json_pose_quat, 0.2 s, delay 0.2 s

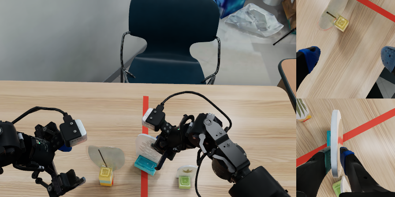R 339 -43 136, 30 49 -82, 88 -48 3, 5. L 249 143 207, 24 -44 -86, -89 -46 -1, 84. Camera -31 1 789, 63 -4 -77, -2 -100 3
{"right": {"position": [0.339, -0.043, 0.136], "rotation": [0.142, -0.819, -0.489, -0.265], "gripper": 0.005}, "left": {"position": [0.249, 0.143, 0.207], "rotation": [0.132, 0.824, -0.503, 0.225], "gripper": 0.084}}

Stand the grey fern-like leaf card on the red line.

{"right": {"position": [0.301, -0.039, 0.124], "rotation": [0.176, -0.735, -0.610, -0.239], "gripper": 0.000}, "left": {"position": [0.250, 0.143, 0.207], "rotation": [0.131, 0.825, -0.502, 0.225]}}
